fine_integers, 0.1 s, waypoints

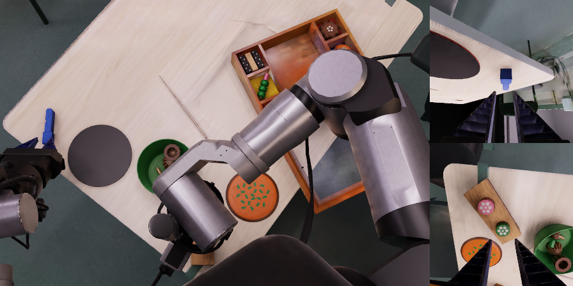R 264 -69 76, 0 0 -100, 89 46 0, 37. L 576 125 49, 53 -34 -78, 54 84 1, 29. Camera 136 -16 1105, 23 -14 -96, -54 -84 0
26429,-6873,7632,-16330,-26807,34,3746,57593,12452,4873,6999,23722,-2381,2873

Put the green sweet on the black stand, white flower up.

26429,-6873,6632,-16243,-26872,39,3702,57593,12439,4921,6991,23723,-2403,2864
